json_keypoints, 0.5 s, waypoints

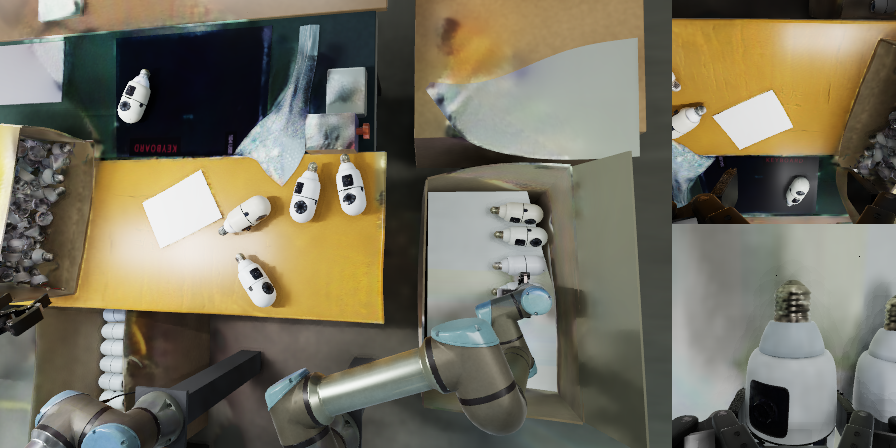R 364 -804 -378, 0 -9 -100, 100 2 0, 69. L 377 307 409, 46 0 -89, -1 100 0, 88. Camera 487 -483 1192, 6 19 -98, 2 -98 -19
{"right": {"points": [364.0, -794.2, -258.5, 319.5, -805.1, -377.9, 408.2, -803.7, -378.2]}, "left": {"points": [322.2, 307.2, 515.5, 377.0, 360.9, 408.7, 377.8, 253.3, 409.2]}}

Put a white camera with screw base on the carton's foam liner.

{"right": {"points": [385.8, -795.0, -260.6, 361.4, -805.9, -380.1, 410.1, -805.2, -380.2]}}
